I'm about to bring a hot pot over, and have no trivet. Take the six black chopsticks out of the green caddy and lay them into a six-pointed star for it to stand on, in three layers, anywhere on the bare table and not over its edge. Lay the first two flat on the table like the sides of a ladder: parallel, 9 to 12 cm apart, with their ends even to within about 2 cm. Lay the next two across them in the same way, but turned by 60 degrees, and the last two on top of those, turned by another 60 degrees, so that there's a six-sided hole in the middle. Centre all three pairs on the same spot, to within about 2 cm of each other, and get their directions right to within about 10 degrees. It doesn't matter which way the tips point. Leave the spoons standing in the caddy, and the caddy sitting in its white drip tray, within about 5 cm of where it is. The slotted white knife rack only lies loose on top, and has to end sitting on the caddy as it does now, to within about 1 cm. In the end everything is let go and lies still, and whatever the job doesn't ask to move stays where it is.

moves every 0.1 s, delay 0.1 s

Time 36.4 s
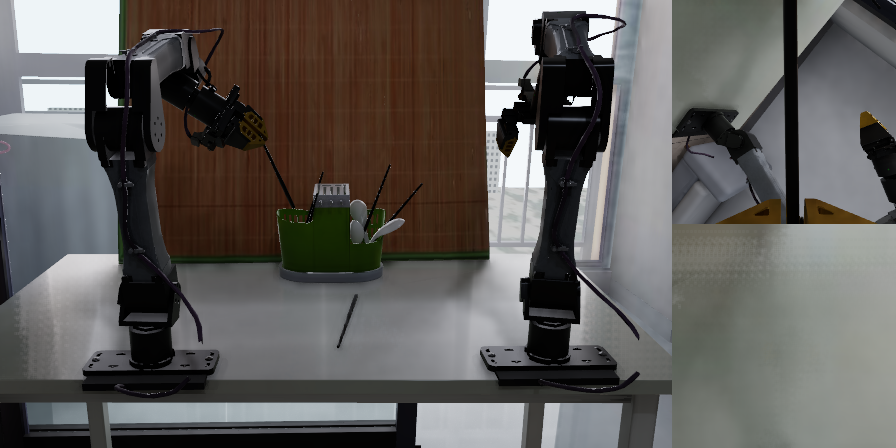C515 R594550556498590544600502500093 L469541546583555513537430562004

L498495488502501505496
L498495489502500505496
L498496492501500504496
L498497495500500504496
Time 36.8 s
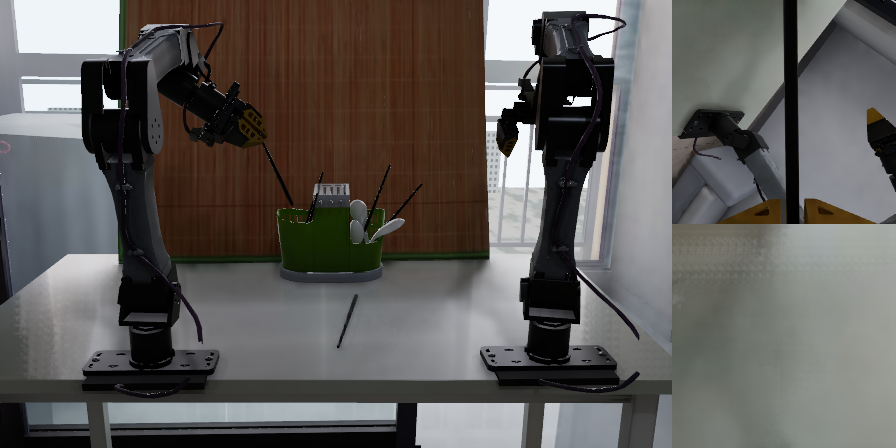C515 R594550556498590544600502500093 L469540544581556514539430560004

L498498497500500503496
L498498497
L498499498
L498499498
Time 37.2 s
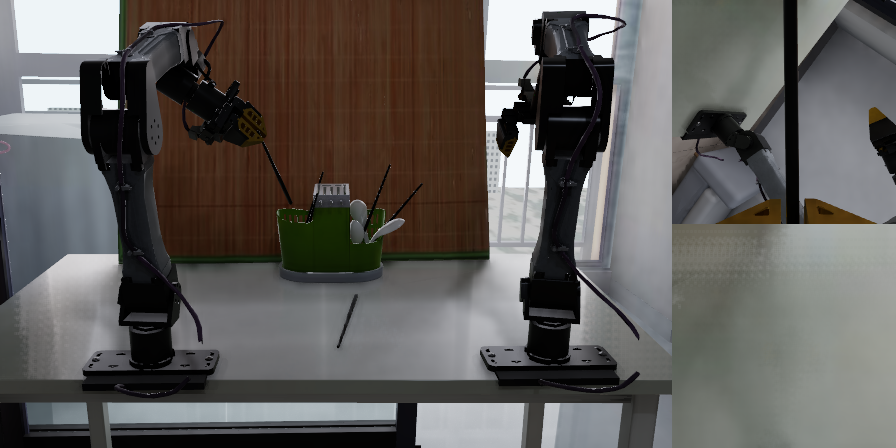C515 R594550556498590544600502500093 L468540543581557514539430559004

hold
hold
hold
hold
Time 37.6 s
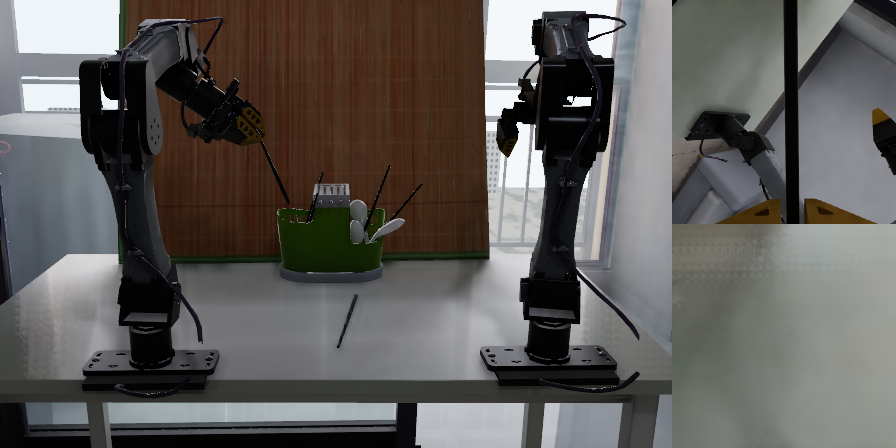C515 R594550556498590544600502500093 L468540543580559514540431560004

hold
hold
L501500493502501503496
L502500484505502506496
L503507472508505511496
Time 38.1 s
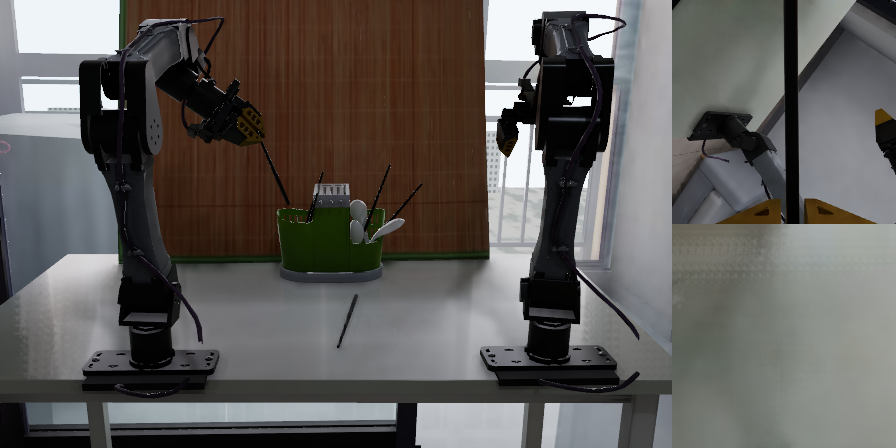C515 R594550556498590544600502500093 L469540542579560513543431558004

L503513462511506514496
L500516471508504512496
L499526480508503513496
L500534487508503515496
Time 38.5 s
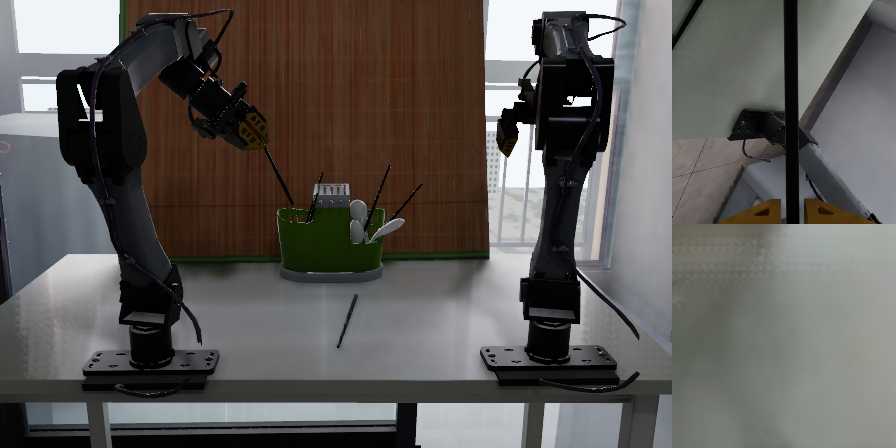C515 R594550556498590544600502500093 L470542529573567513556431546004

L502533490507503513496
L502532494510502513496
L502535498513501513496
L503532501511501511496
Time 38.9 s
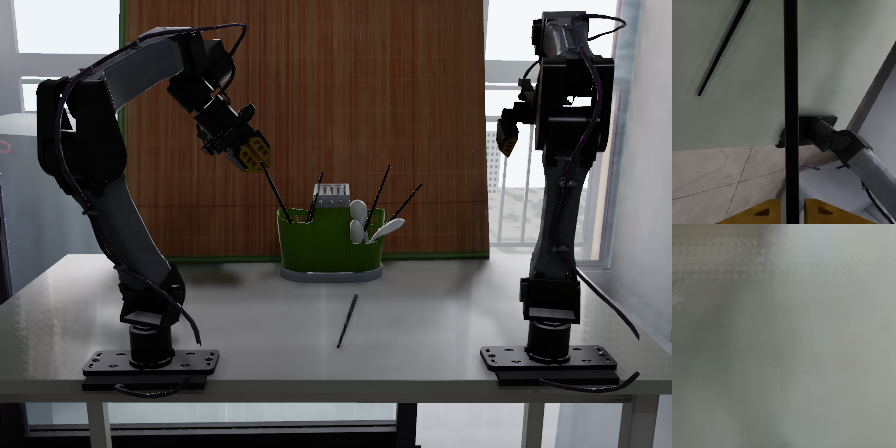C515 R594550556498590544600502500093 L472553521563577509570438535004

L503534504513500512496
L505535508515500512496
L505532507513500510496
L505533510515499510496
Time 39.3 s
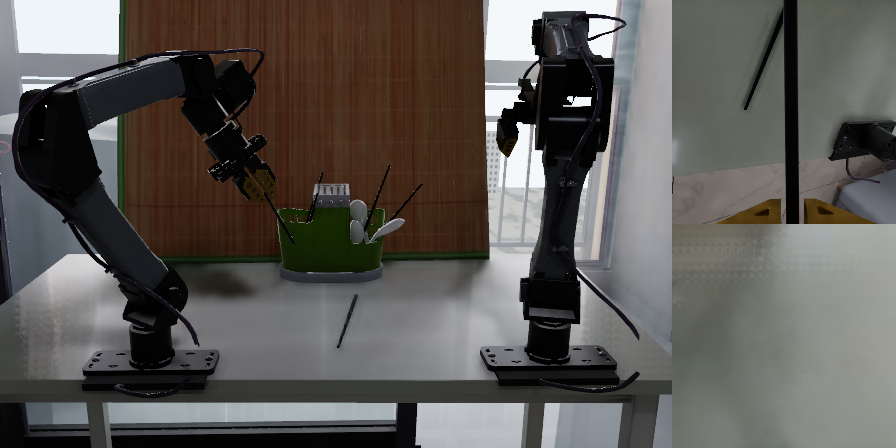C515 R594550556498590544600502500093 L473565516552585510581447523004

L506534511517499511496
L506530509515499509496
L506531511516498509496
L506532512518498509496
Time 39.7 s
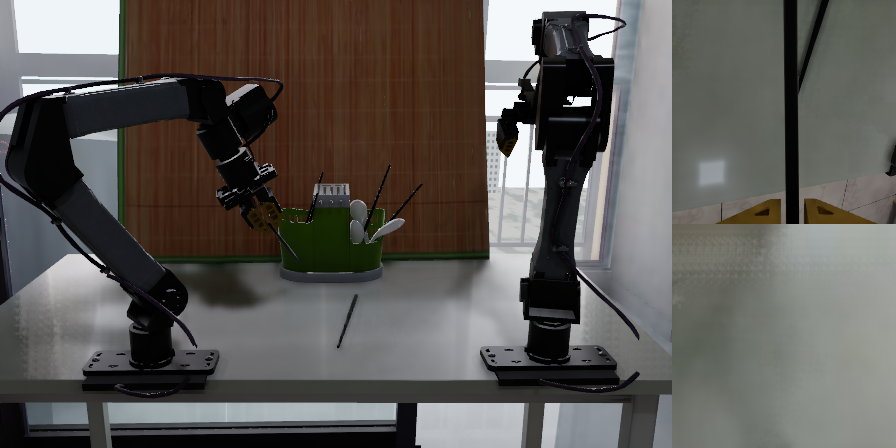C515 R594550556498590544600502500093 L474575514543589515588455513004

L506526511516498507496
L505528511517497508496
L507530512520497508496
L506539508522499511496
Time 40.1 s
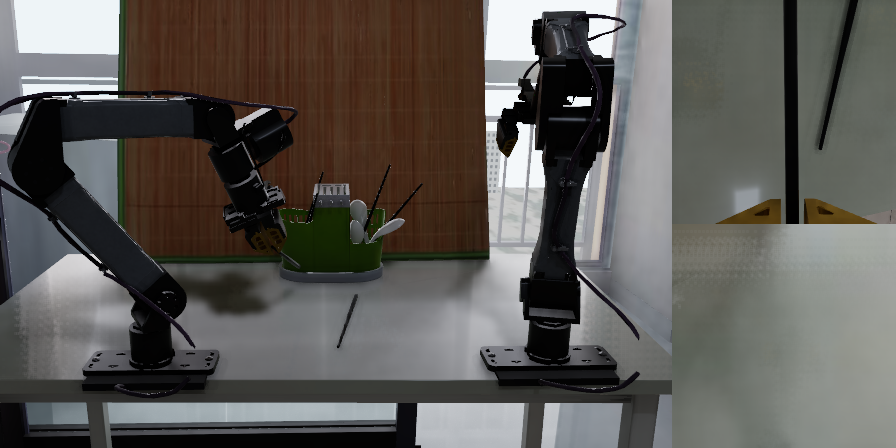C515 R594550556498590544600502500093 L476586512533591525594466499004

L505541509523499512496
L504539511524497511496
L503537511525497510496
L501537510526497509496
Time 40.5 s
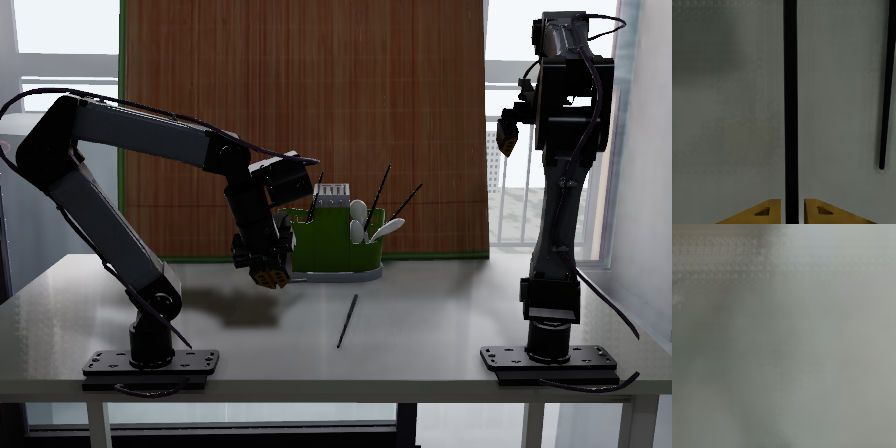C515 R594550556498590544600502500093 L476598509521591536598482487004

L499535510525497508496
L499525512521496504496
L499520513517494499496
L500517513514494497496
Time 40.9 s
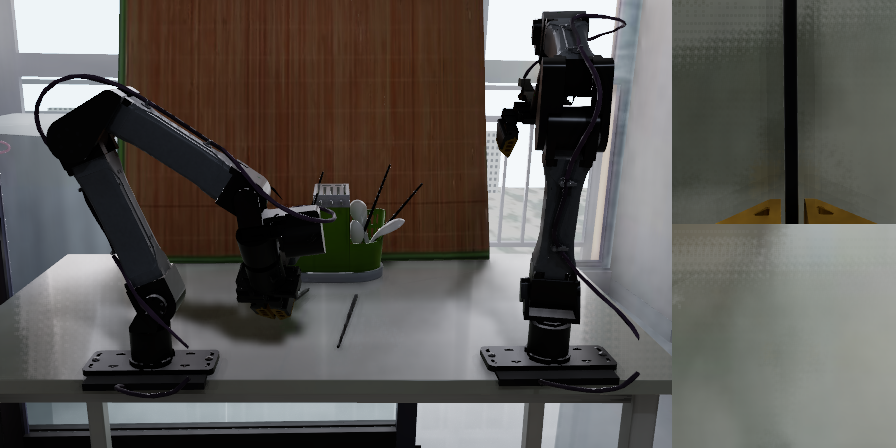C515 R594550556498590544600502500093 L476610508512585552598498481004

L498519510512495498496
L497517509510496498496
L497514509509496497496
L497511509508496498496
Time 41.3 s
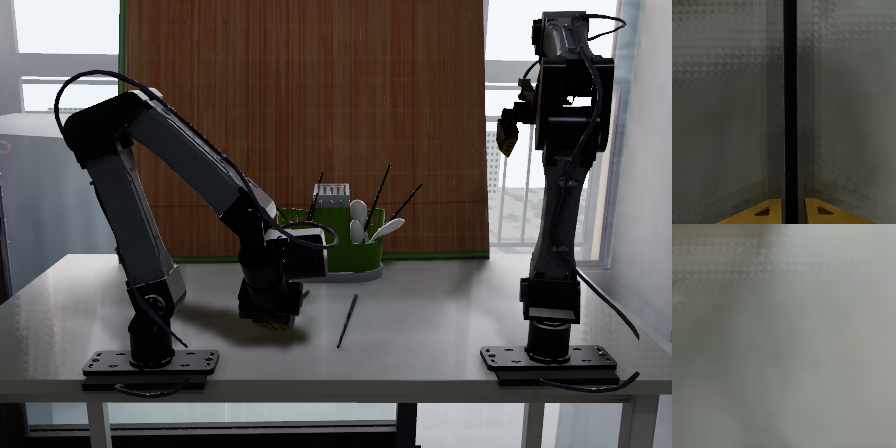C515 R594550556498590544600502500093 L476616509511582556598500481004

L496510509508497498496
L495510508508497499496
L494511508508497499496
L494510508507497500496
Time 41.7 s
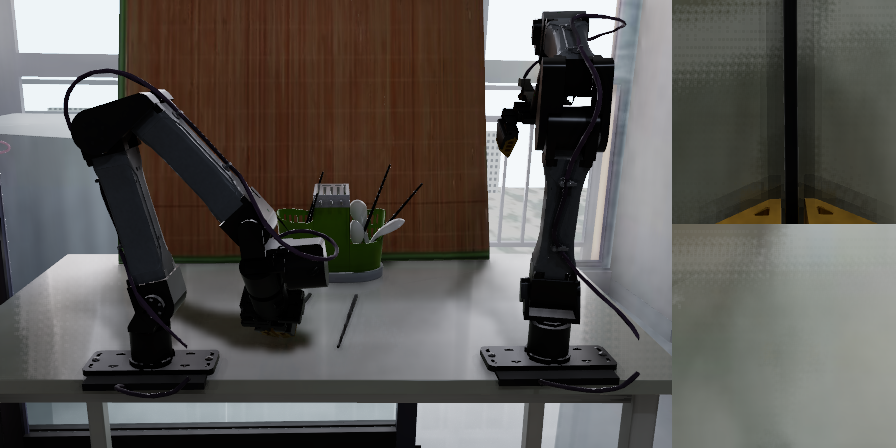C515 R594550556498590544600502500093 L477618509512580558598499481004

L493508507506497500496
L492506506505497499496
L491505506504497500496
L491504506504497500496
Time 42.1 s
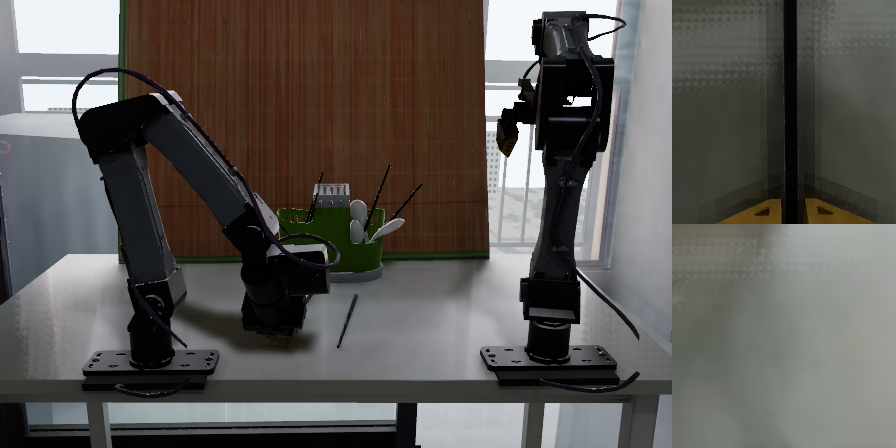C515 R594550556498590544600502500093 L478619509513579560598499481004

L491504506504497500496
L491504506504497500496
L492503506503497500496
L495501504503498500496
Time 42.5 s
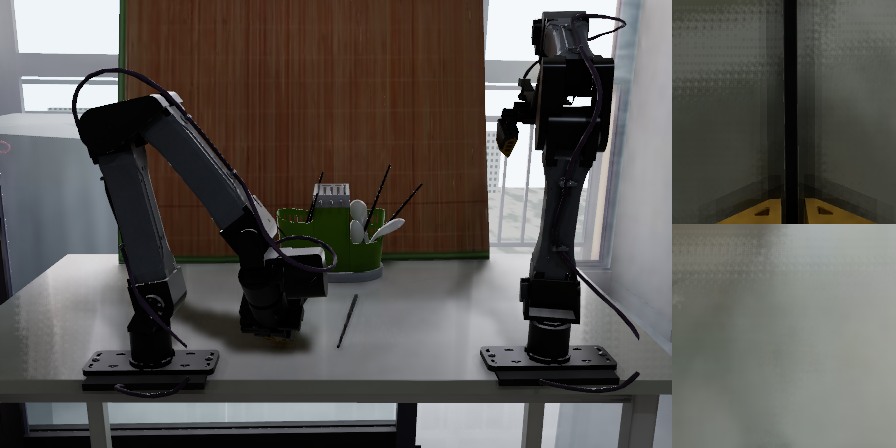C515 R594550556498590544600502500093 L476620510512578561598500482004

L498500503
L499500502
L500499502
hold
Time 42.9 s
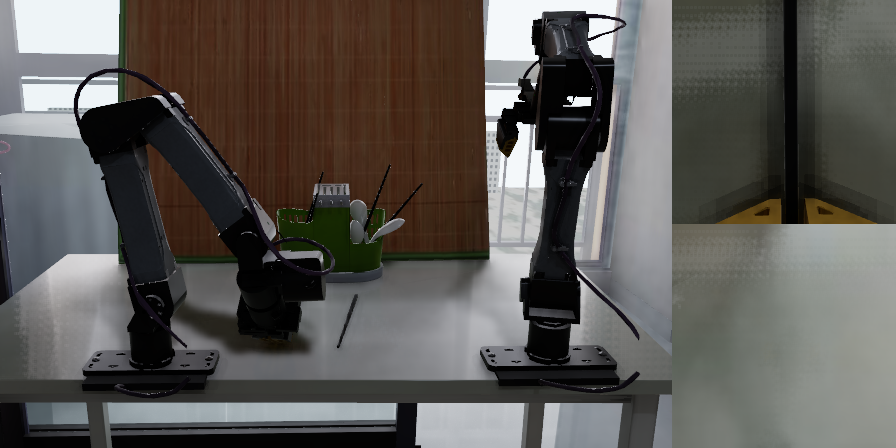C515 R594550556498590544600502500093 L475621510511577563599500483004

hold
hold
hold
hold
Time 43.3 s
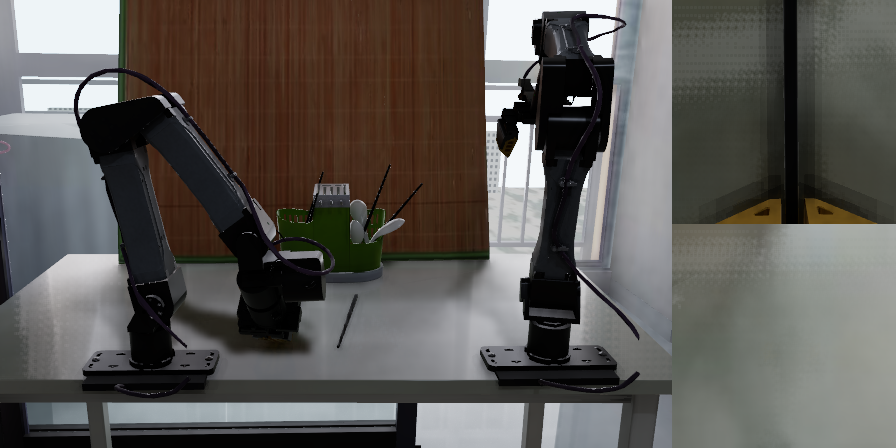C515 R594550556498590544600502500093 L475620511511577563599499483004

L500499500500500500524
L500498500500500500524
L500491499499500501517
L500485499
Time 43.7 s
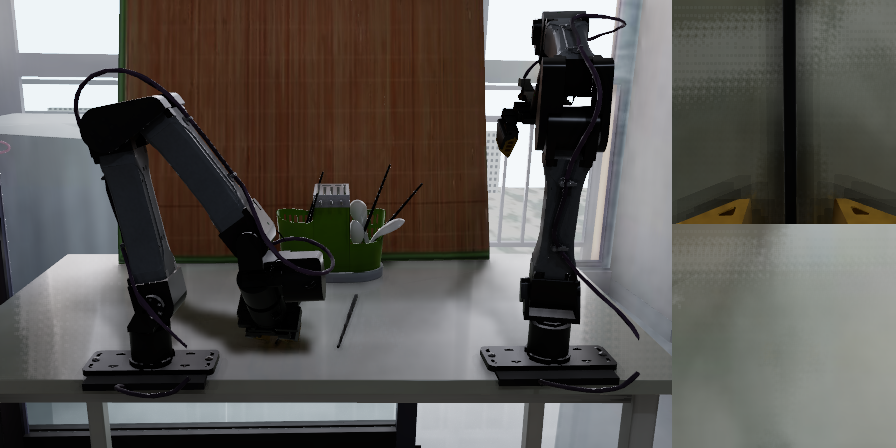C515 R594550556498590544600502500093 L475620511511577563599500483027

L502470504
L506458509498501499500
L509447520497504499500
L507444530496506502500
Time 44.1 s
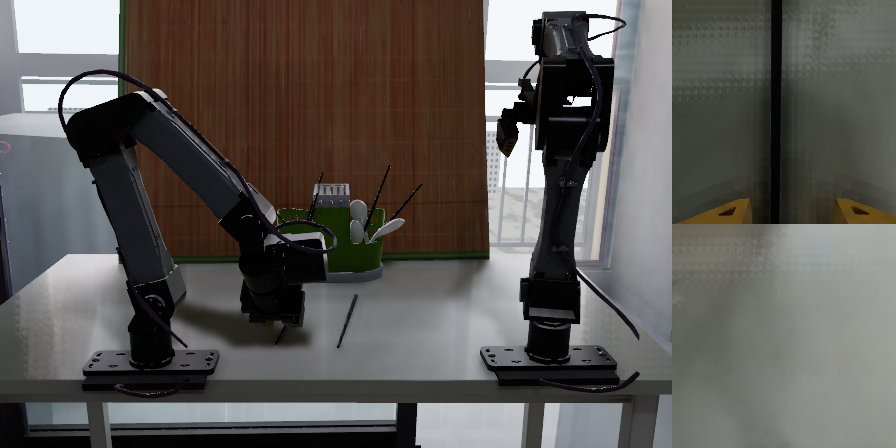C515 R594550556498590544600502500093 L478610514514576564599495485027

L507446535495509504500
L509449535494513504500
L510453536493517503500
L512453538493519501500
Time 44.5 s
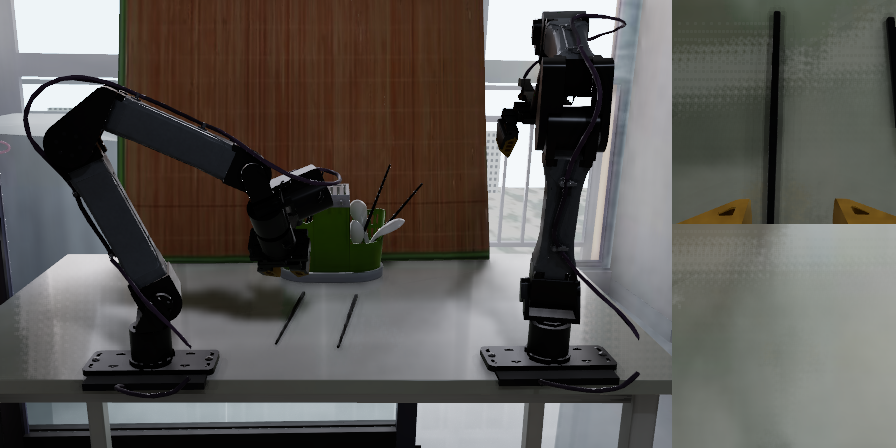C515 R594550556498590544600502500093 L479593529513577563599496485027

L514453540494521498500
L516453541495523496500
L516457543495524495500
L518460545495525494500
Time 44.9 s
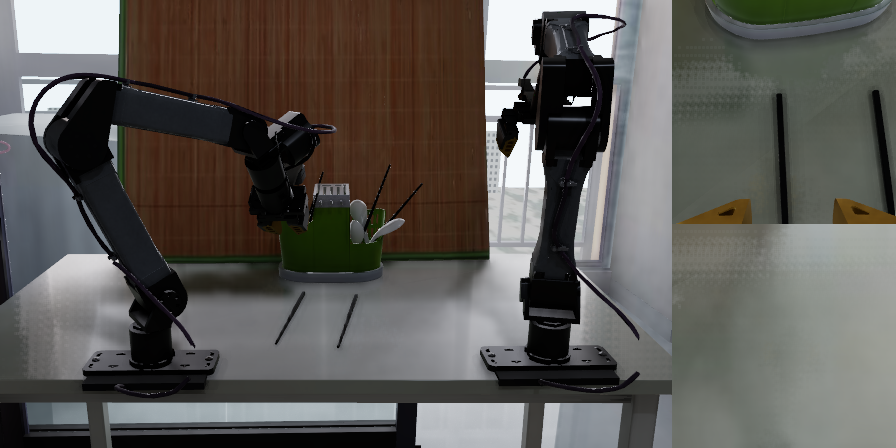C515 R594550556498590544600502500093 L479579546520578559597494476027

L518465540496524492500
L518469535497524491500
L517472530498523491500
L517473532499522490500
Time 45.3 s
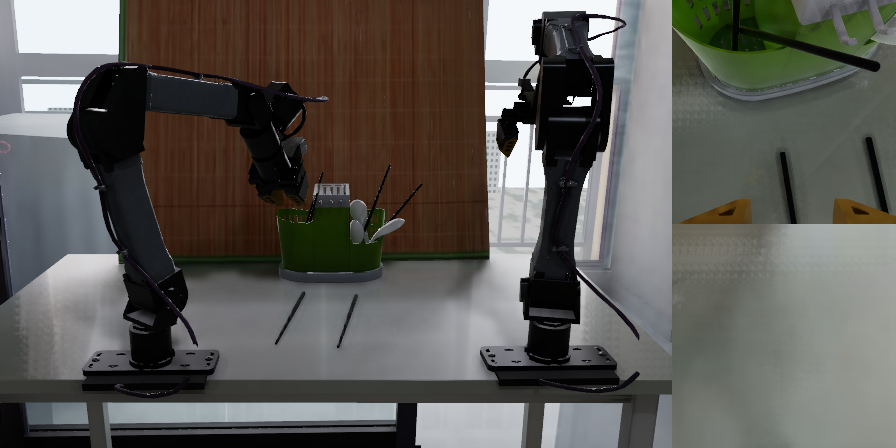C515 R594550556498590544600502500093 L479572562529579554593490465027

L516474534500521489500
L515474536501521488500
L515476537501521488500
L515477537502521487500
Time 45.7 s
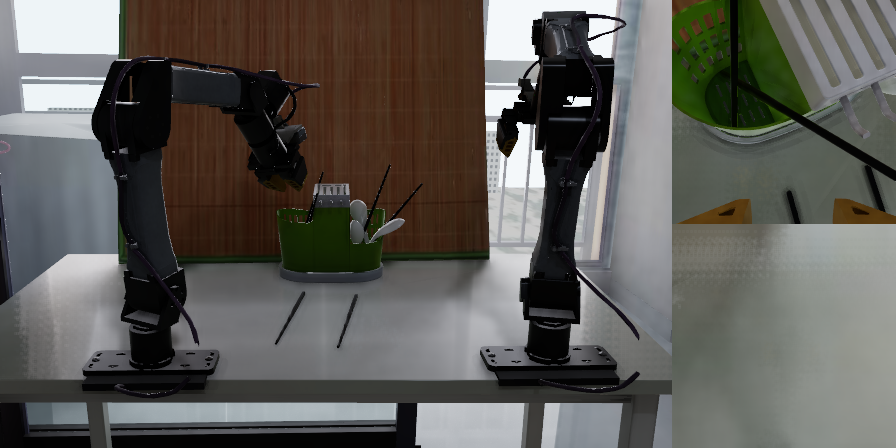C515 R594550556498590544600502500093 L479568576538578549588485455027

L515478537503521487500
L514480537503520486500
L514481538503520486500
L514482539504520485500
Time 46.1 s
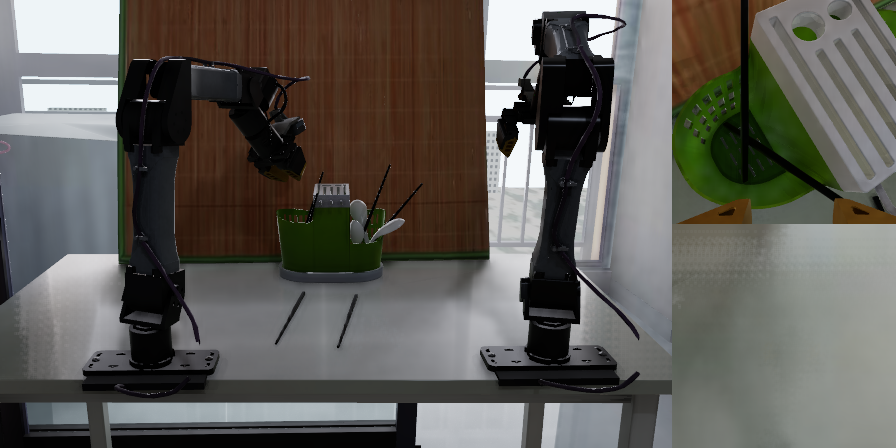C515 R594550556498590544600502500093 L479566590549575544581480445027

L513485538504521485500
L513488536505520485500
L513489533505519485500
L513488522504517486500
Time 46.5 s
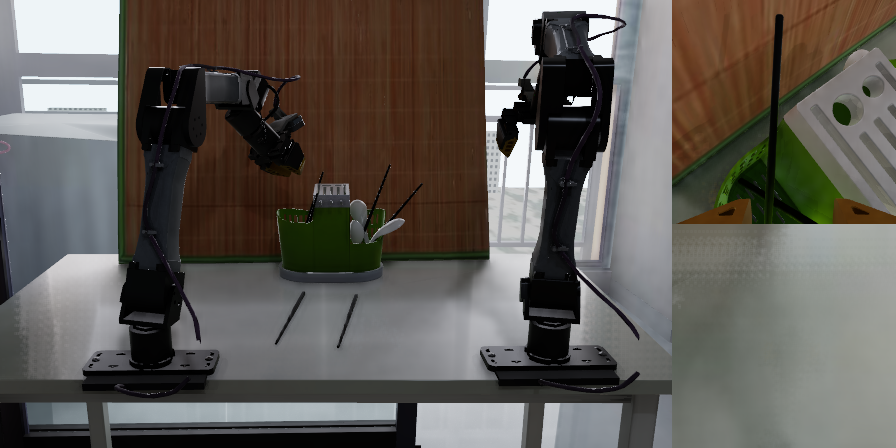C515 R594550556498590544600502500093 L479566603558571541574476437027

L516489516504515487500
L517490511504513488500
L518491510503512489500
L516492510503511490500
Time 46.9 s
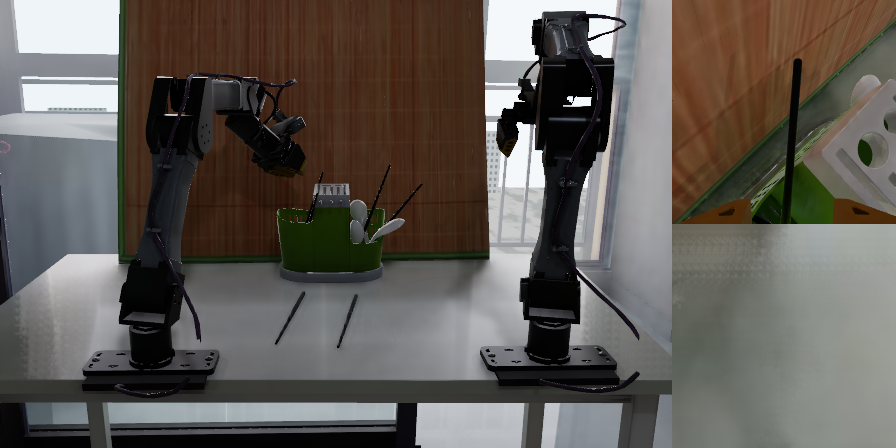C515 R594550556498590544600502500093 L482568610565567536567472431027

L515491510504510490500
L513491506503509491500
L512490506503508491500
L512489507504508491500
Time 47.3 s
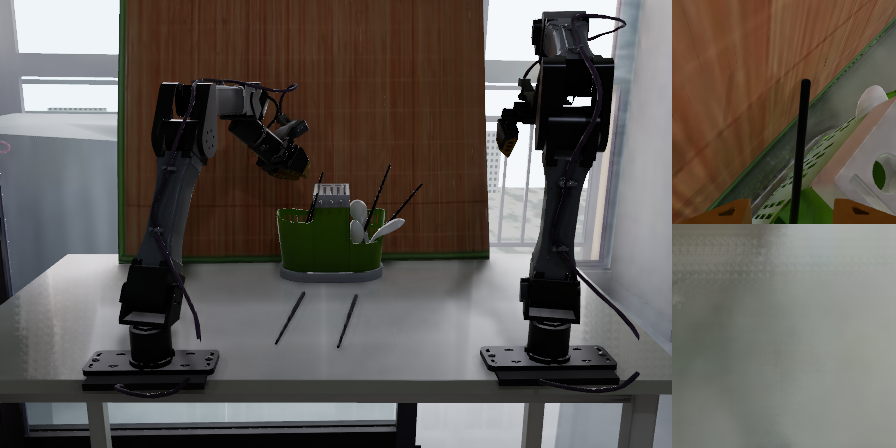C515 R594550556498590544600502500093 L483570613567566535565472429027

L512490507504508490500
L512489507504508491500
L511488506504508491500
L510485505505507491500
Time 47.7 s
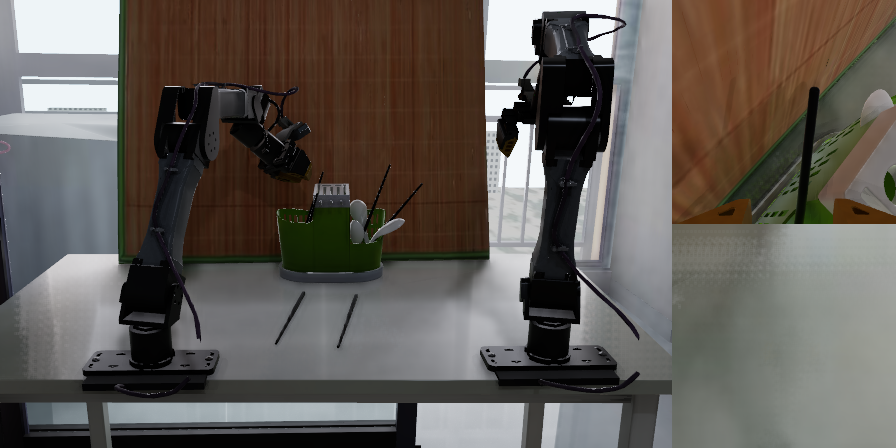C515 R594550556498590544600502500093 L484572615568565534563471428027

L509485502504507491500
L509485501504507492500
L508485502504507492500
L508485502504507492500
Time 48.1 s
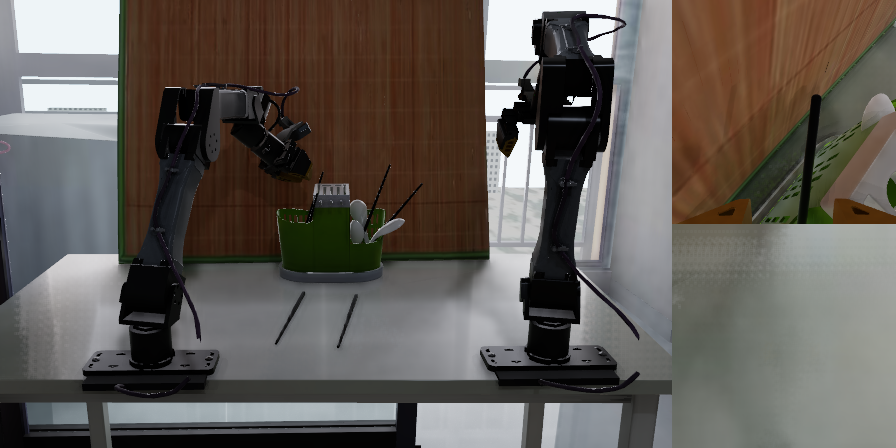C515 R594550556498590544600502500093 L485571615569564533562471428027

L507487501503506493500
L506491499502505494500
L505494499501503495500
L504496500501502497500
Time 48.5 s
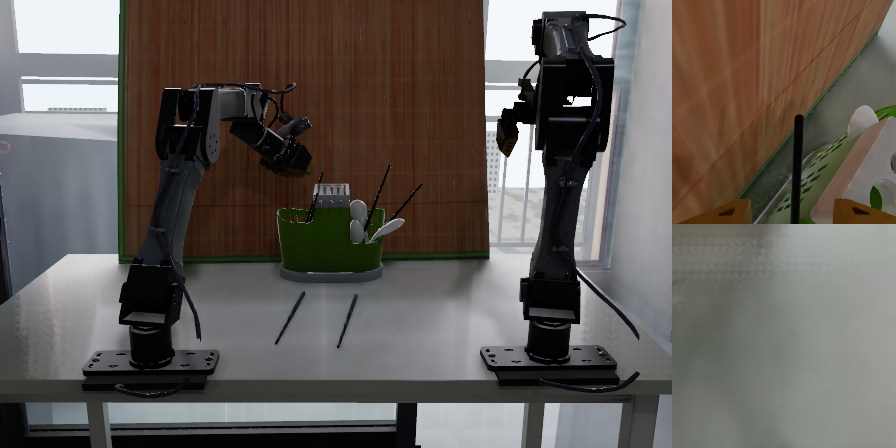C515 R594550556498590544600502500093 L486568615574560532558469424027

L502498500
hold
hold
hold
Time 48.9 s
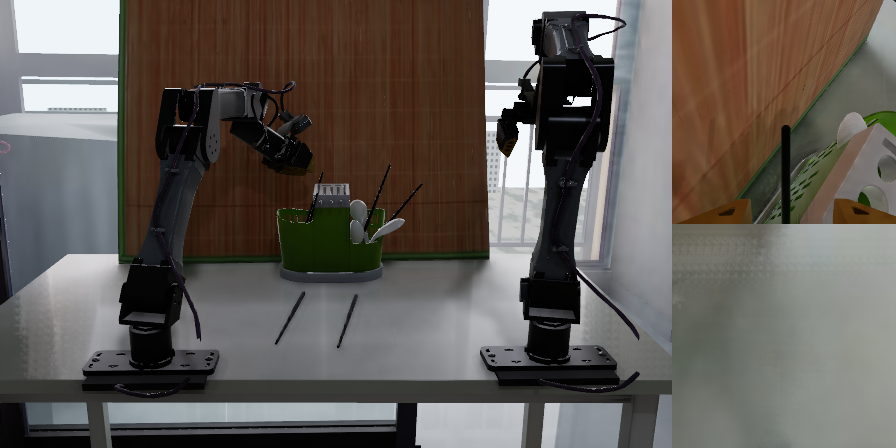C515 R594550556498590544600502500093 L487567615575558531556469423027

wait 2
L499502500
L499502500
L499502500
L499502500
L506507503
L511511506
L515514508
L515514508
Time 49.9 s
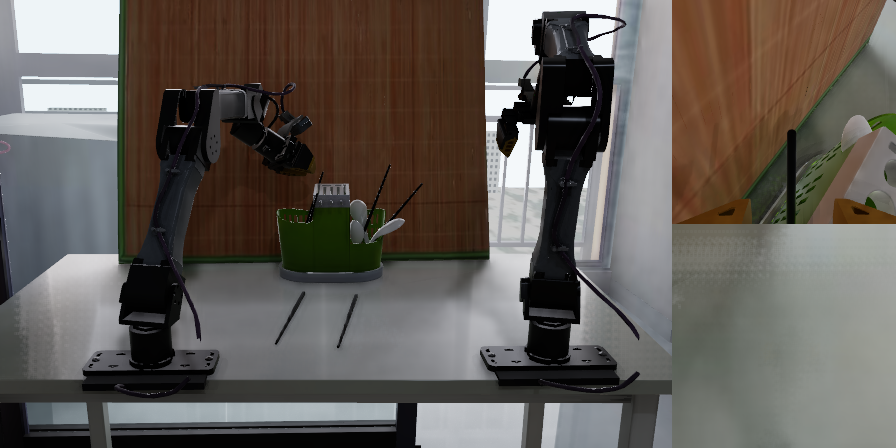C515 R594550556498590544600502500093 L487570617575558531556468424027

L517509507
L516503506
L514499506
L512499507503499500500
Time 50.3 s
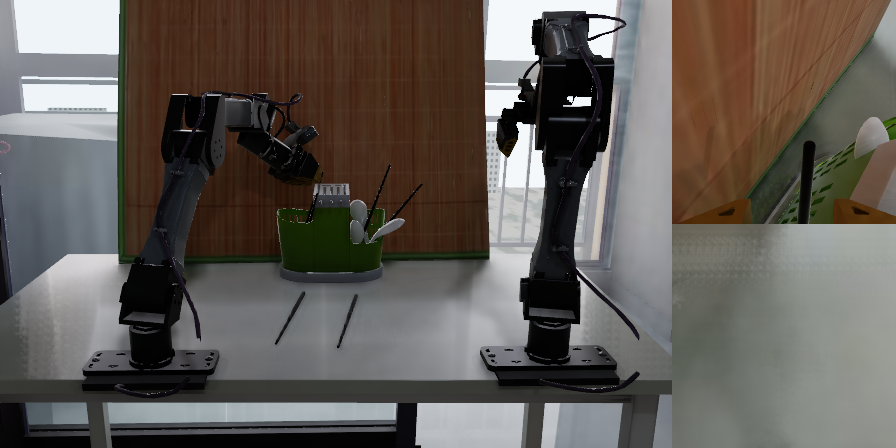C515 R594550556498590544600502500093 L491574618575559530556467424027

L512499507503499500500
L512500507
L511500505
L509498504
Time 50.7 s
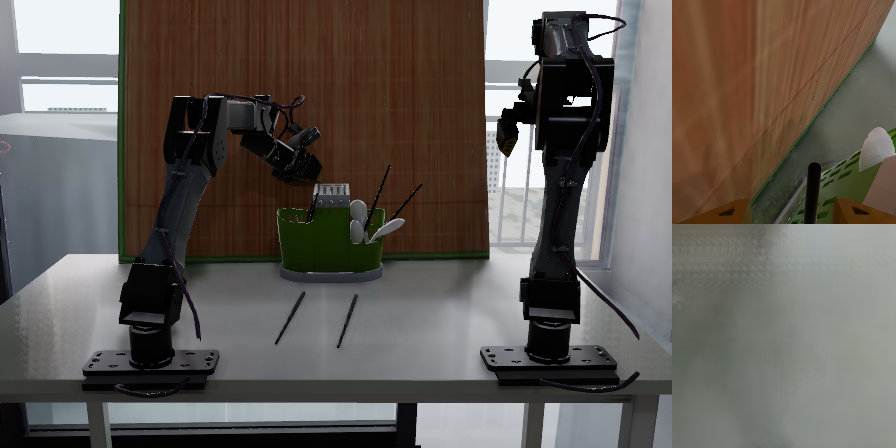C515 R594550556498590544600502500093 L492575619576558530556467424027

L507496503
L507495503
L507495503
L507495502
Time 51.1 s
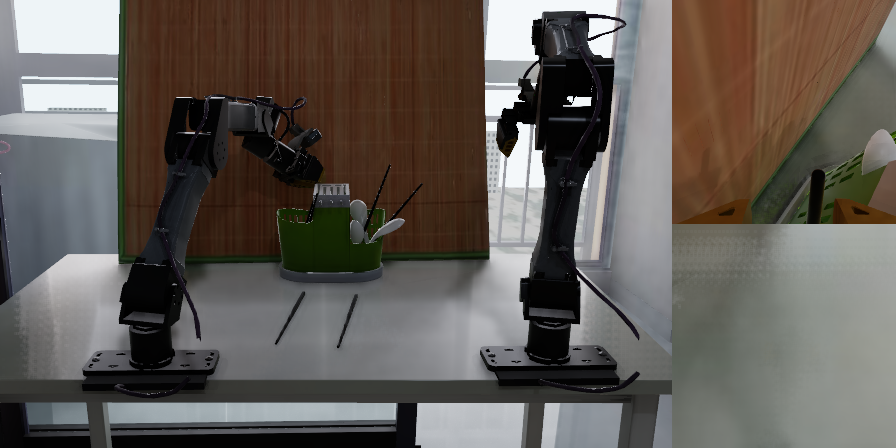C515 R594550556498590544600502500093 L493575619575558531556467424027

L506496501
L503499501
hold
L499500501
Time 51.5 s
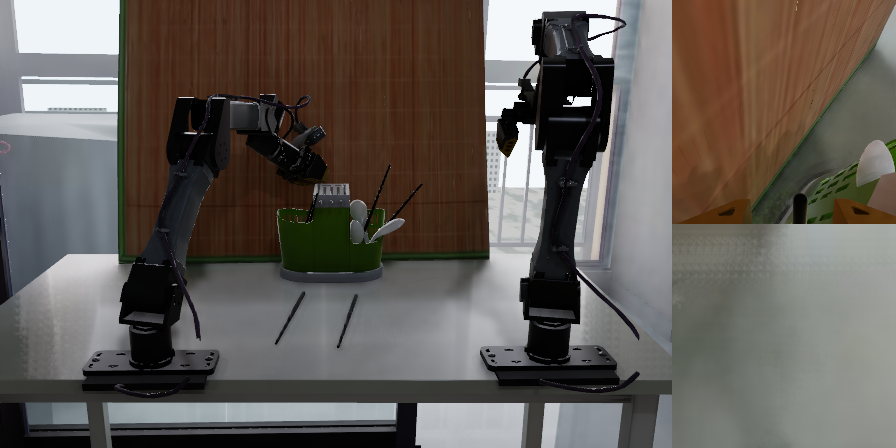C515 R594550556498590544600502500093 L495574620575558532557469424027

L499499501
hold
hold
hold
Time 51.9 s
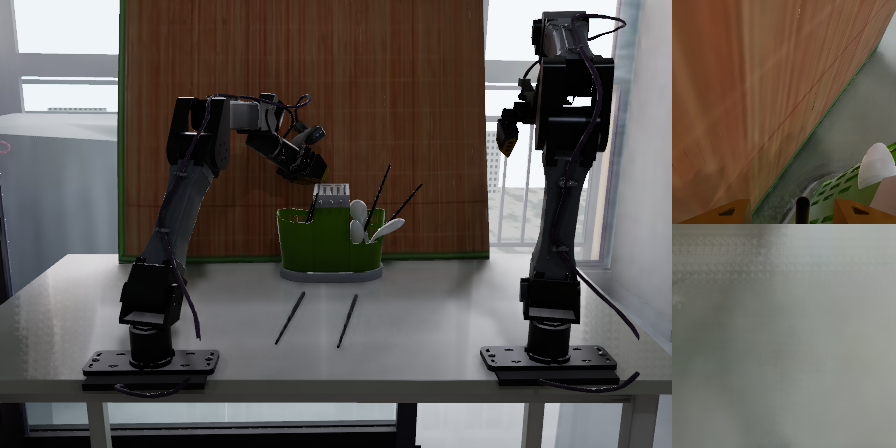C515 R594550556498590544600502500093 L494574620575558532557469424027

hold
hold
L499501499499500500472
L499501499499500500472
L499501499499500500490
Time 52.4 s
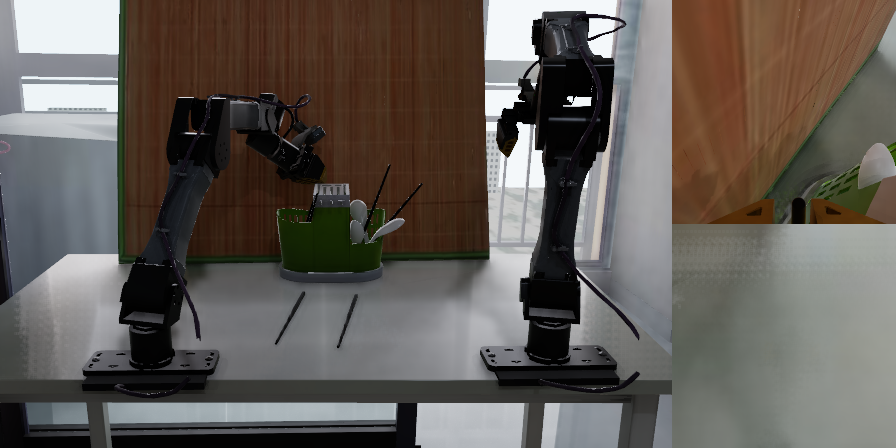C515 R594550556498590544600502500093 L495574620575558532557469424005

L500501499500500501495
L500501499500500501495
L499501499500500501495
L499498502500498501495
L498495504500495501495
L497488507501492502495
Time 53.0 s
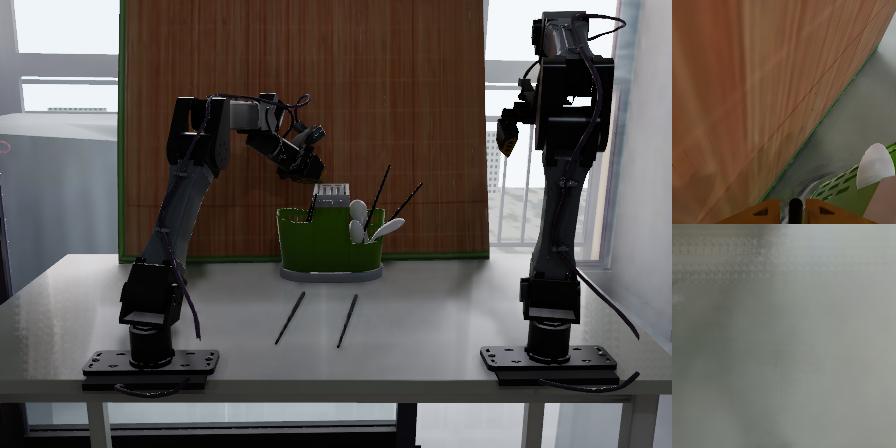C515 R594550556498590544600502500093 L494573620575558533558469424005

L496482509501489503495
L494468510504485504495
L494459509505483504495
L493451508506481503495
